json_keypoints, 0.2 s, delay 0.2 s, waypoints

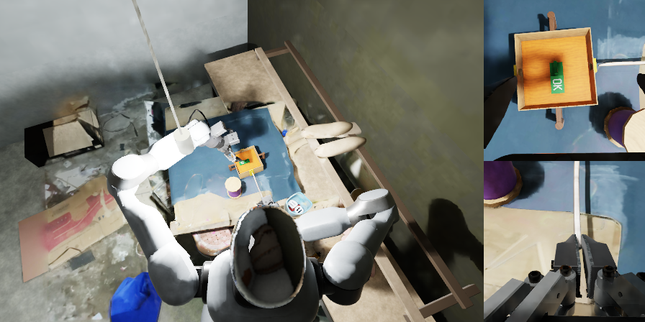R 414 -60 76, 73 19 -66, 32 -94 8, 6. L 608 54 212, 15 -56 -82, -97 -25 0, 98. Camera -86 40 1342, 50 0 -87, -3 -100 -2
{"right": {"points": [326.4, -82.5, 155.0, 409.7, -47.6, 74.9, 418.1, -72.5, 77.1]}, "left": {"points": [590.5, 121.1, 310.3, 551.1, 39.1, 212.3, 665.1, 69.1, 212.3]}}

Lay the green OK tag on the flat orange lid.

{"right": {"points": [340.8, -75.5, 155.4, 424.9, -44.0, 75.1, 431.1, -63.0, 76.7]}, "left": {"points": [589.7, 120.2, 310.5, 550.0, 38.1, 212.7, 664.5, 68.2, 212.5]}}
